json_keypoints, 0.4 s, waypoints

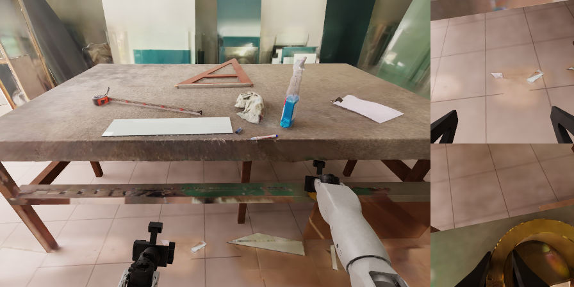R 868 -381 -266, 71 -14 -69, -20 -98 -1, 20. L 604 272 -306, 80 6 -59, -2 -99 -12, 89. Base. Head 0 33. Camera 154 61 426, 84 0 -55, 0 -100 0
{"right": {"points": [782.3, -364.5, -183.4, 872.0, -361.6, -265.6, 864.0, -400.9, -265.9]}, "left": {"points": [507.6, 264.6, -235.1, 603.1, 217.6, -312.9, 605.0, 326.1, -299.4]}, "base": [0.0, 0.0, 0.000], "head": [0.000, 0.581]}

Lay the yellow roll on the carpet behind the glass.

{"right": {"points": [779.6, -364.4, -181.6, 865.6, -370.8, -265.7, 861.7, -390.5, -265.8]}, "left": {"points": [507.3, 263.4, -235.3, 601.1, 213.2, -313.1, 605.5, 321.8, -301.2]}}
